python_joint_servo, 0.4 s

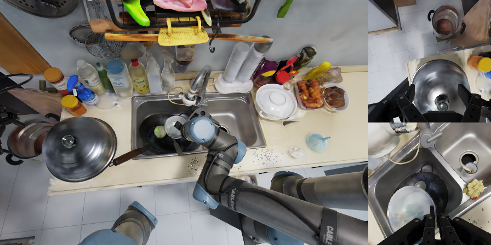R joints -35 -91 -126 -41 76 93, 432 -36 127, 32 -1 -95, -60 -78 -19, 6. L joints -46 -85 -100 -83 93 -34, 421 541 302, 1 9 -100, 98 -21 0, 87. Camera 183 69 863, 37 -13 -92, -15 -99 8
right.servo_j([-0.607, -1.591, -2.205, -0.717, 1.321, 1.615])
right.gripper.move(0.006)
left.servo_j([-0.809, -1.486, -1.743, -1.441, 1.623, -0.598])
left.gripper.move(0.087)

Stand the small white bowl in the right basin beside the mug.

right.servo_j([-0.832, -1.488, -2.394, -0.590, 1.347, 1.512])
right.gripper.move(0.000)
left.gripper.move(0.088)
